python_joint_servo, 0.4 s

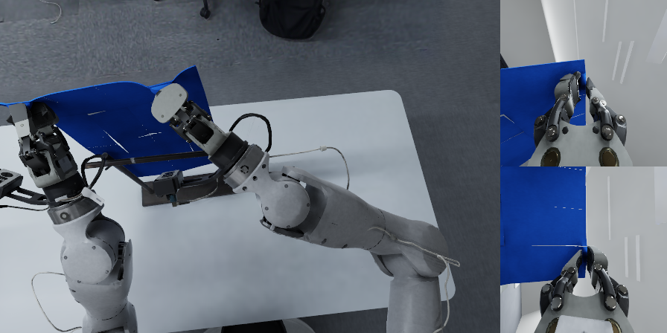R joints 4 -71 30 -94 -122 -17 18, 529 101 697, 63 68 37, -49 -1 87, 8. L joints 41 -74 -84 -117 -19 27 29, 529 306 697, 79 23 58, -59 -1 81, 8. Camera 248 1 1147, 33 -4 -94, -12 -99 0
right.servo_j([0.067, -1.239, 0.525, -1.647, -2.130, -0.304, 0.314])
right.gripper.move(0.008)
left.servo_j([0.720, -1.291, -1.459, -2.050, -0.323, 0.479, 0.499])
left.gripper.move(0.008)

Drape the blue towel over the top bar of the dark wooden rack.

right.servo_j([-0.057, -1.112, 0.444, -2.002, -2.297, -0.250, 0.474])
right.gripper.move(0.000)
left.servo_j([1.107, -1.295, -1.500, -2.281, -0.175, 0.109, 0.492])
left.gripper.move(0.000)
